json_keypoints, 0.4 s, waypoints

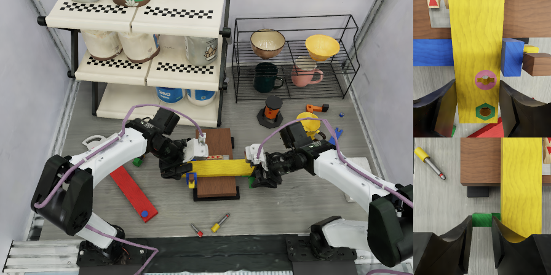R 187 -119 94, 0 79 -62, 100 1 1, 24. L 235 109 85, 1 -50 -86, -100 -1 0, 50. Camera -193 21 953, 53 0 -85, -2 -100 -1
{"right": {"points": [187.3, -213.0, 168.4, 164.8, -119.0, 94.0, 208.9, -118.4, 94.5]}, "left": {"points": [234.0, 169.5, 189.0, 199.9, 108.6, 85.2, 269.9, 109.6, 85.3]}}

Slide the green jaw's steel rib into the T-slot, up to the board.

{"right": {"points": [187.9, -200.3, 168.2, 167.0, -105.2, 95.3, 206.9, -104.7, 95.4]}, "left": {"points": [234.1, 169.5, 189.0, 220.6, 108.9, 85.3, 249.2, 109.3, 85.3]}}
